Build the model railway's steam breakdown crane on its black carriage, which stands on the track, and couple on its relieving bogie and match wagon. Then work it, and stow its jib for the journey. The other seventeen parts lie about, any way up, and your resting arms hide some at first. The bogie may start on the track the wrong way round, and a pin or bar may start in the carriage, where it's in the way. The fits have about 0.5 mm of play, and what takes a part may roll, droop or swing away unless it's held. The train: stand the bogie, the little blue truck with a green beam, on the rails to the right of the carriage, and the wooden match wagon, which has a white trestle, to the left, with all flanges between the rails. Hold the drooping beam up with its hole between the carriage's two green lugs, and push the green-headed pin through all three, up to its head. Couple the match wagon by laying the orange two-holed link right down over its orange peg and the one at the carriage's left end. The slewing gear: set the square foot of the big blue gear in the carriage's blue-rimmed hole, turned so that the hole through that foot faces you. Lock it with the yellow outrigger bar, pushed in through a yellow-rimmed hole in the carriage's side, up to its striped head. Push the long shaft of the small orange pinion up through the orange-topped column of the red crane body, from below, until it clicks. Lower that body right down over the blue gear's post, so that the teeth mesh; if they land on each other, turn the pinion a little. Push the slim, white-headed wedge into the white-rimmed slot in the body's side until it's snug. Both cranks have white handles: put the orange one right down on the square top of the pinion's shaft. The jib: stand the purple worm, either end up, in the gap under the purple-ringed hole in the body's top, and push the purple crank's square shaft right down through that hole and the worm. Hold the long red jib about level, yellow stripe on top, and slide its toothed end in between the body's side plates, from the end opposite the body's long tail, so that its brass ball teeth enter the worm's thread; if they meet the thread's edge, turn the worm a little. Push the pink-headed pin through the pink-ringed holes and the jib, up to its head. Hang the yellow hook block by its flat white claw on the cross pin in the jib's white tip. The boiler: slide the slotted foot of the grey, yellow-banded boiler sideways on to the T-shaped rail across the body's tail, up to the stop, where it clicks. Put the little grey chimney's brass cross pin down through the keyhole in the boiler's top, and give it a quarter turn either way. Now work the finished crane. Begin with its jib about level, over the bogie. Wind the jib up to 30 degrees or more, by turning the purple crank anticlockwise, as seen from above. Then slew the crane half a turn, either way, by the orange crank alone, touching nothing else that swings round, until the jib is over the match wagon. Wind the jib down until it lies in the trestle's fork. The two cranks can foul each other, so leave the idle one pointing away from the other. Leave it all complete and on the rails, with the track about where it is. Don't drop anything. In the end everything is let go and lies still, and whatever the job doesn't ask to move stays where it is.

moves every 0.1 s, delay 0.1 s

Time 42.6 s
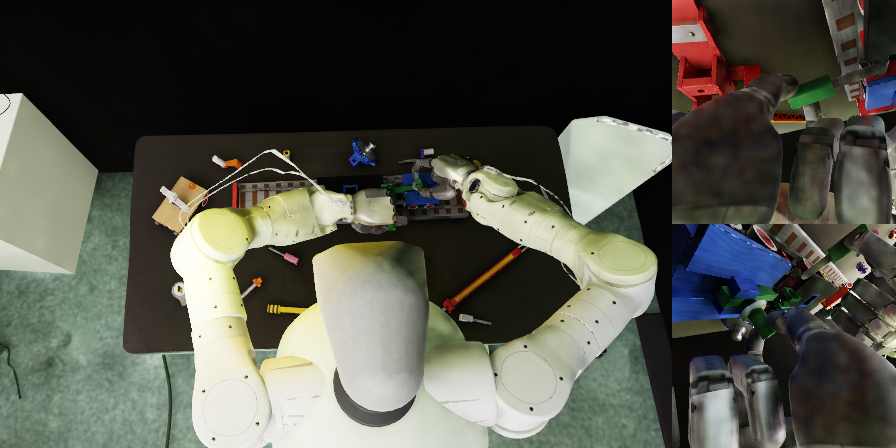C571 R545797376434575498503500400012e619722298 L529806350537593502587464533016e439719312

R501500500500500505491
R503499500500500510491
R504499499500500511491
R503500499500500507491
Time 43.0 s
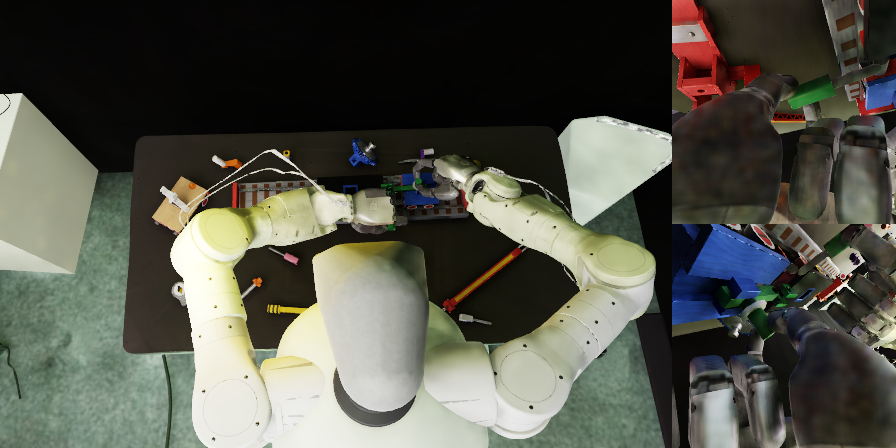C571 R546797376426567498503500400012e619723298 L529806350537593502587464533016e439719312

R499501500
R497500500
R497500499
R497501499
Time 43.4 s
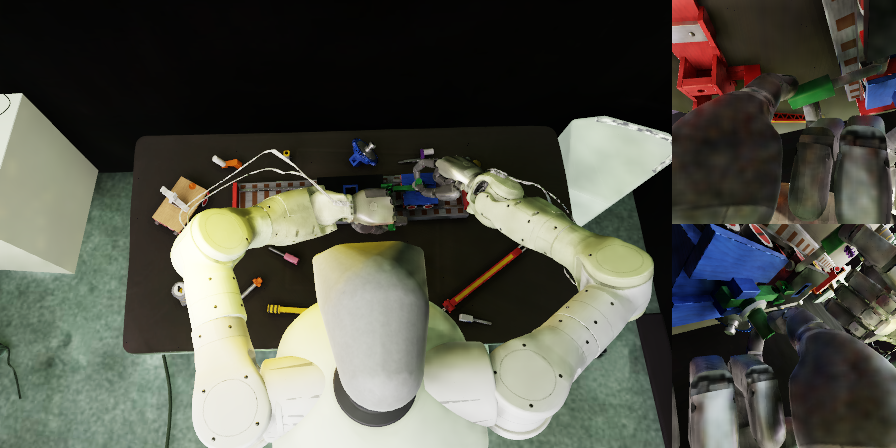C571 R545797376425566498503500400012e619725298 L529806350537593502587464533016e439719312

R497501500
R497500500
R497500500
R497501500
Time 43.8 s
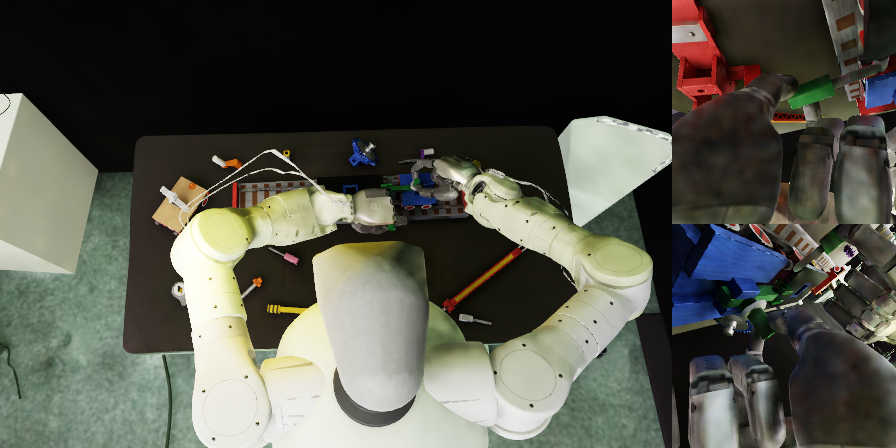C571 R544797376425566498503500400012e619725298 L529806350537593502587464533016e439719312

R496501500
R497500500
R498500499
R497501499
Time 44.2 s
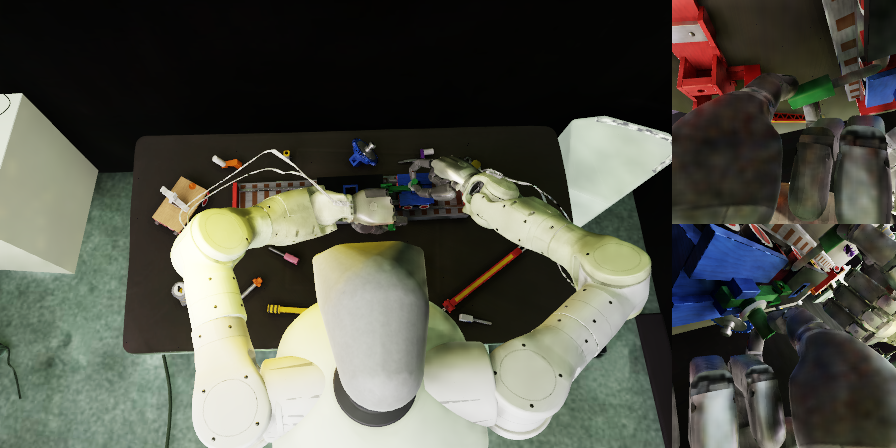C571 R542797376425566498503500400012e618725298 L529806350537593502587464533016e439719312

R496501500
R496500500
R498500500
R498501500
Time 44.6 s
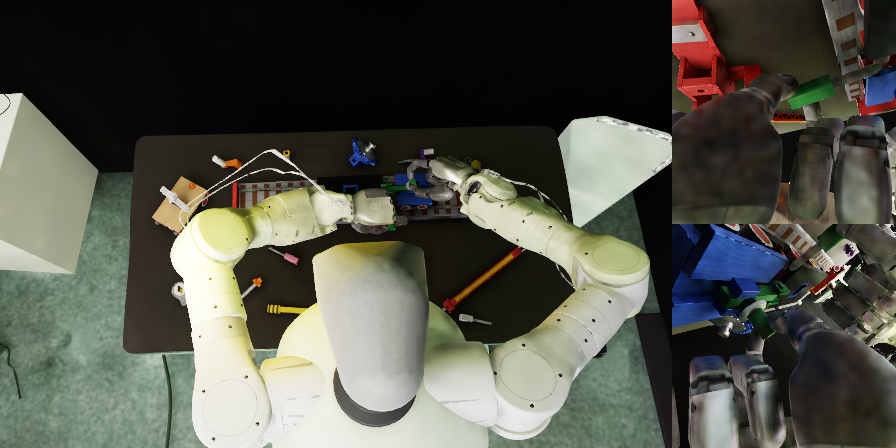C571 R541797376425566498503500400012e618725299 L529806350537593502587464533016e439719312

R497501499
R496500499
R496500500
R497501500
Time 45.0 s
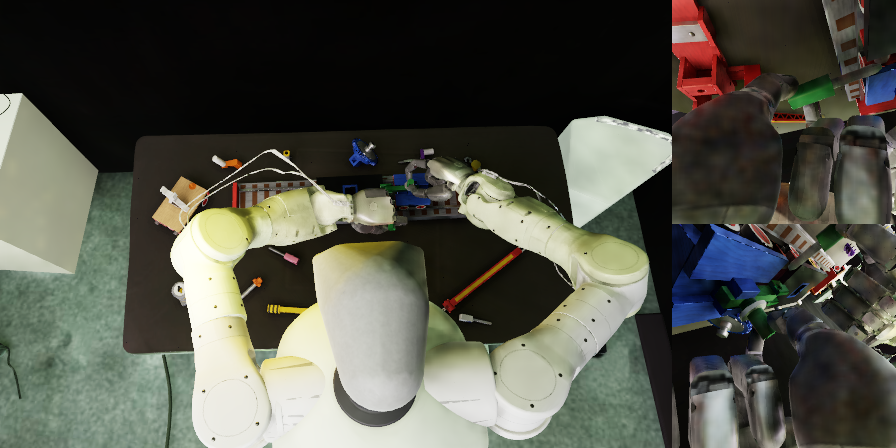C571 R540797376425566498503500400012e618725299 L529806350537593502587464533016e439719312

hold
hold
hold
hold
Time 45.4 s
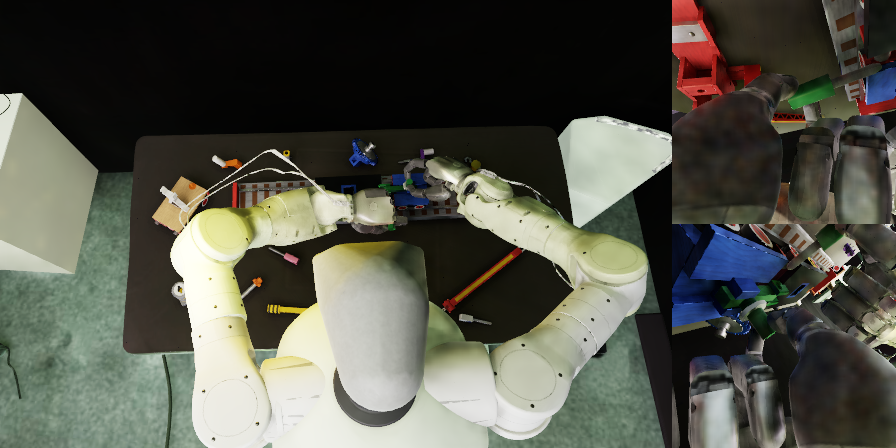C571 R539797376425566498503500400012e617725299 L529806350537593502587464533016e439719312

L499501501502499501490
L498501502504498502490
L497501502505498503490
L497501502505498502490
L498501503503499501490
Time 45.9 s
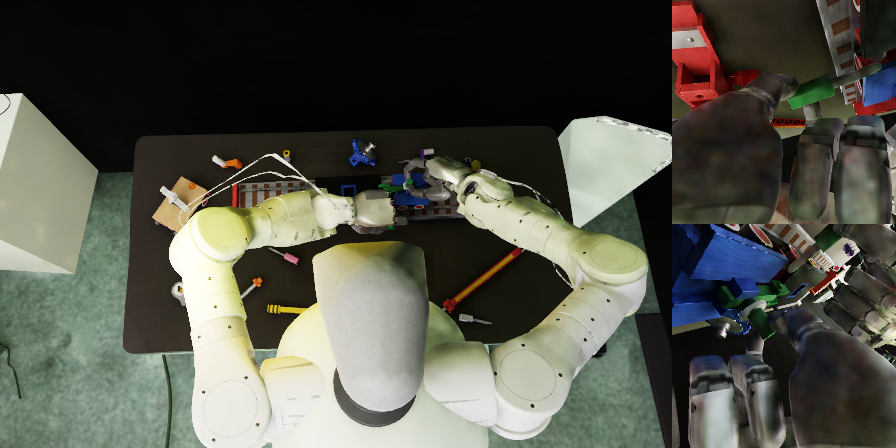C571 R539797376425566498503500400012e617725299 L528806351534593509588465533016e439717312

L498500504
L499500504
L500500503
L500500502
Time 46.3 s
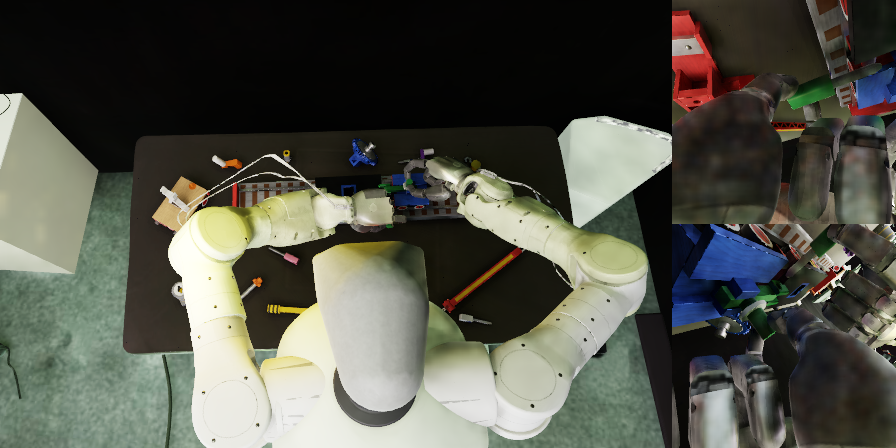C571 R539797376425566498503500400012e617725299 L528806352534594510588465533016e439717312

L500500503
L500500503
L500500503
L500500503
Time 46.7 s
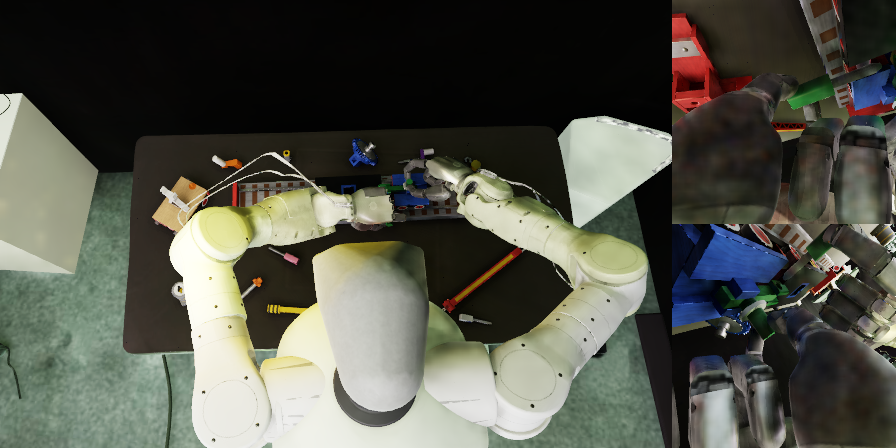C571 R539797376425566498503500400012e617725299 L528806354534594510588465533016e439718312

L500500503
L500500503
L500500503
L501500503
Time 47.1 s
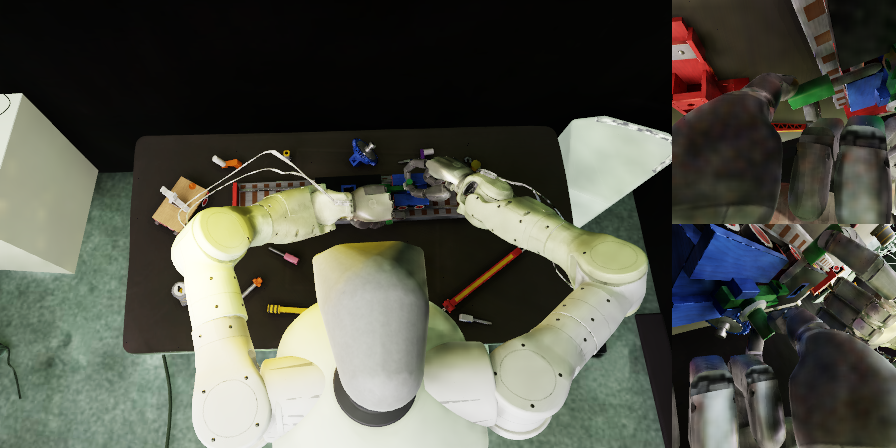C571 R539797376425566498503500400012e617725299 L527806355534594510588465533016e440718312

L501500503
L500500503
L500500503
L500500503
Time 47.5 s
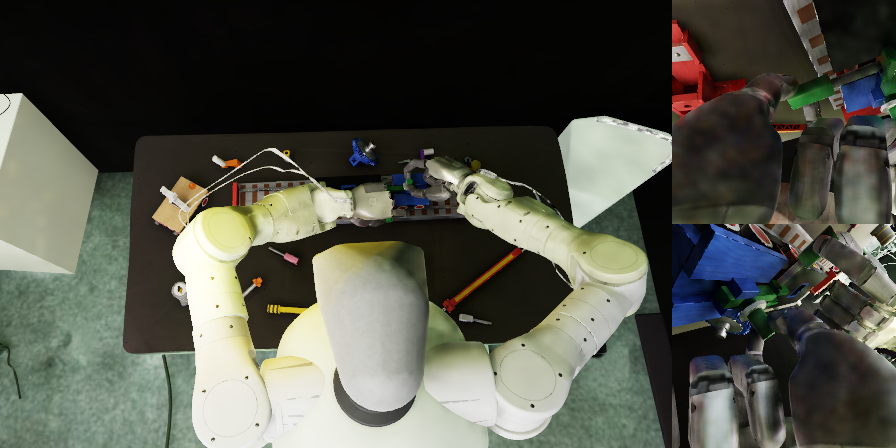C571 R539797376425566498503500400012e617725299 L528806356534594510588465533016e441718313

L500500503
L500500504
L500500504
L499500504
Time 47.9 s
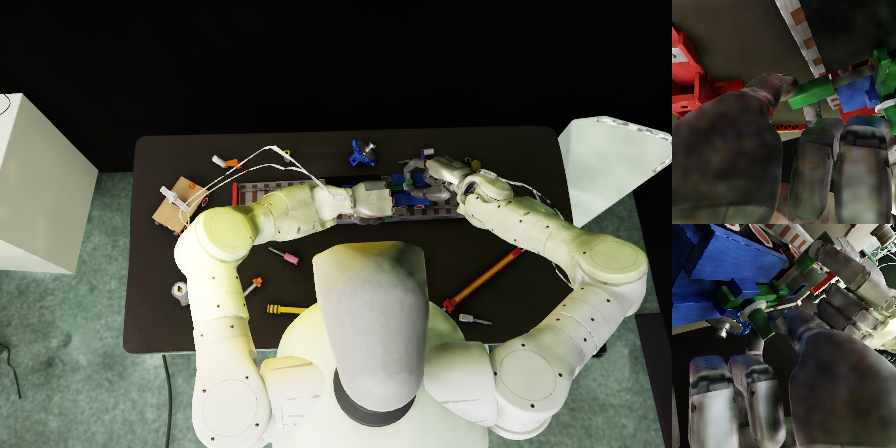C571 R539797376425566498503500400012e617725299 L528806358534594510588465533016e441719313

hold
L500500502
L500500502
L500500503
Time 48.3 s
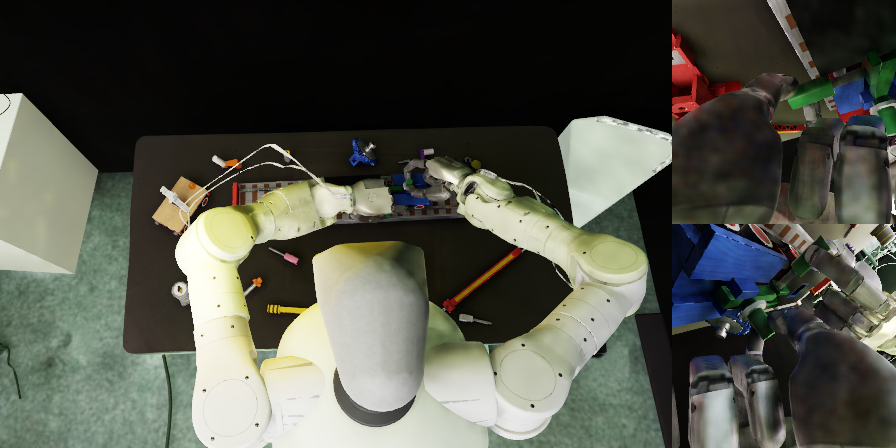C571 R539797376425566498503500400012e617725299 L527806359534594510588465533016e441719313

L500500503
L500500502
L500500500
hold
